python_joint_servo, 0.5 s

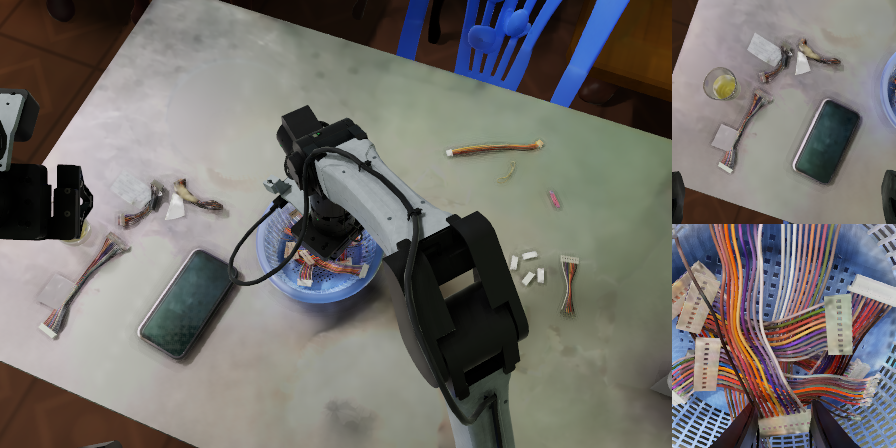R joints 31 124 95 -64 -1 -20, 342 -25 46, -5 -1 -100, 77 -63 -3, 27. L joints 13 76 98 -85 7 12, 268 273 318, 46 -1 -89, 0 -100 2, 98. Camera 0 -42 872, 42 2 -91, 4 -100 0
right.servo_j([0.535, 2.158, 1.661, -1.123, -0.011, -0.352])
right.gripper.move(0.027)
left.servo_j([0.235, 1.328, 1.707, -1.483, 0.121, 0.202])
left.gripper.move(0.098)

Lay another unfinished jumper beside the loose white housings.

right.servo_j([0.533, 2.095, 1.793, -1.256, -0.012, -0.354])
right.gripper.move(0.019)
